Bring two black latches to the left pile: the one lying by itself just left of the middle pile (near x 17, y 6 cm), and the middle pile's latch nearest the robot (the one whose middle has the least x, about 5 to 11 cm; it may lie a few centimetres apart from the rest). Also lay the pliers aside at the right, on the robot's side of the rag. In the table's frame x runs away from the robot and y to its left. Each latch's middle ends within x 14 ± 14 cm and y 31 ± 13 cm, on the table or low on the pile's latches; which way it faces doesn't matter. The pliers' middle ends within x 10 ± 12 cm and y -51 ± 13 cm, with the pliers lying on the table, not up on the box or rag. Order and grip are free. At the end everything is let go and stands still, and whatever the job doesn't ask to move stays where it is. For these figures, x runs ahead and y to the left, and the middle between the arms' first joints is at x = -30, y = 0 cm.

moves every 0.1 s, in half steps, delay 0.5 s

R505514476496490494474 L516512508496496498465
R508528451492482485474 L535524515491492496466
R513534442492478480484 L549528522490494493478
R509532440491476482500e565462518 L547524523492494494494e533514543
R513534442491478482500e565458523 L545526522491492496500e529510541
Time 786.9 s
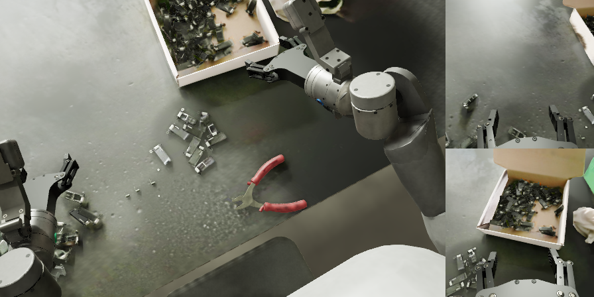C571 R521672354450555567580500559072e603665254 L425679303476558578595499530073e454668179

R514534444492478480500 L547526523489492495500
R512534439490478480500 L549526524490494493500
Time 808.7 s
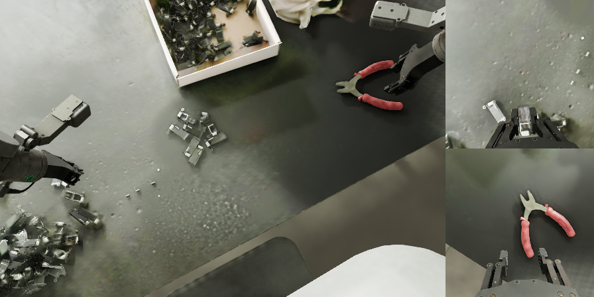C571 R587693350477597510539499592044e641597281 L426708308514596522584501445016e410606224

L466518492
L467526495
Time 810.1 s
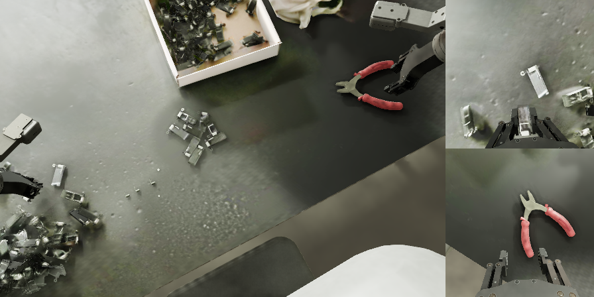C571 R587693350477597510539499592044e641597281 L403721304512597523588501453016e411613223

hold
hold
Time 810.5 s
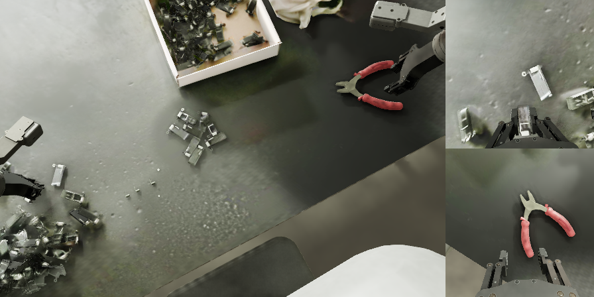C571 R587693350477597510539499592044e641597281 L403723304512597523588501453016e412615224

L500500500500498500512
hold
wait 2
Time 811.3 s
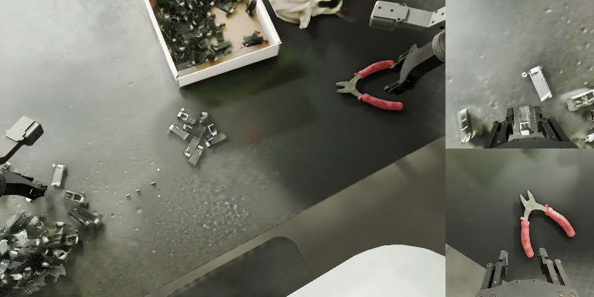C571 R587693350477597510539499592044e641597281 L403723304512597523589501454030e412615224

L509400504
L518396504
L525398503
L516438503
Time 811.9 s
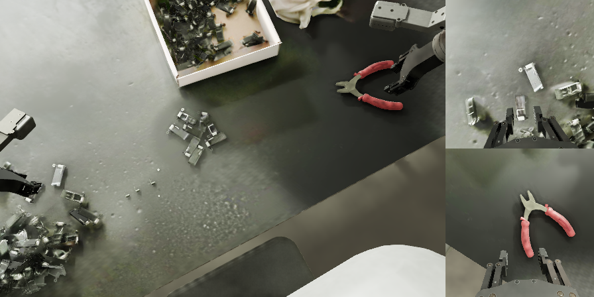C571 R587693350477597510539499592044e641597281 L404711303512597522589500454030e409608220

Le499508497
Le499508497
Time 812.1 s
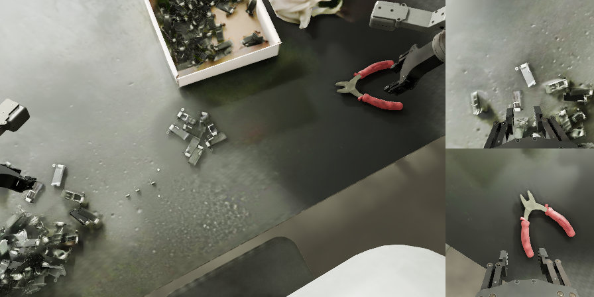C571 R587693350477597510539499592044e641597281 L406701303512597522589500454030e408604217

hold
hold
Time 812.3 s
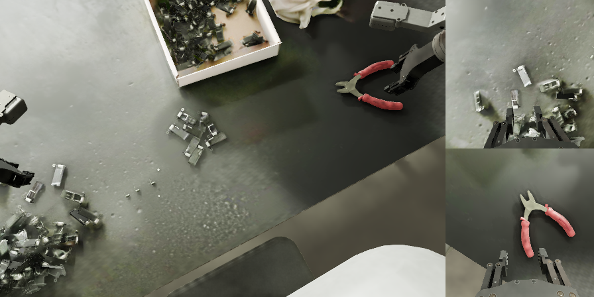C571 R587693350477597510539499592044e641597281 L407696304512597523589500454030e407601216

hold
hold
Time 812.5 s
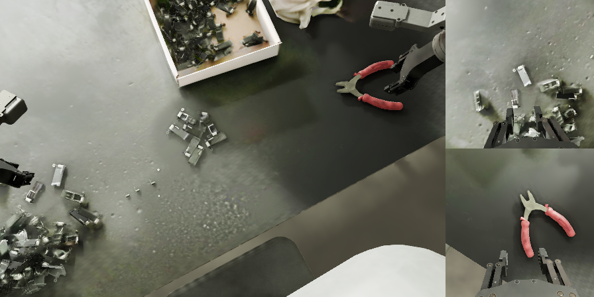C571 R587693350477597510539499592044e641597281 L407696304512597523589501454030e407601216

hold
hold
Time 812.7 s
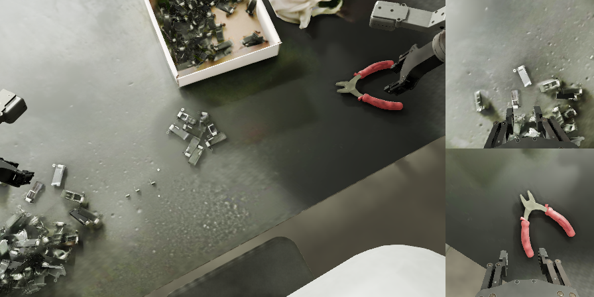C571 R587693350477597510539499592044e641597281 L407696304512597523589501454030e407602215

hold
hold
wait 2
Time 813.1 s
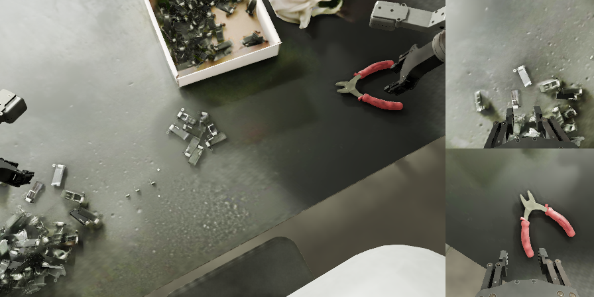C571 R587693350477597510539499592044e641597281 L407696304512596524589501454030e407602215

hold
hold
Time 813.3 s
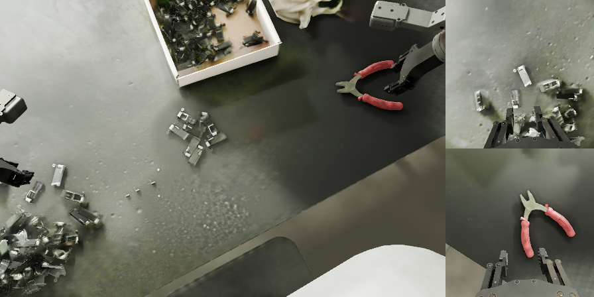C571 R587693350477597510539499592044e641597281 L407696304512597523589501454030e407602215

hold
hold
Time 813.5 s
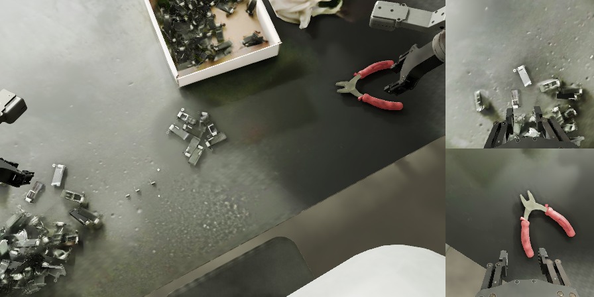C571 R587693350477597510539499592044e641597281 L407696304512597523589501454030e407602215

done
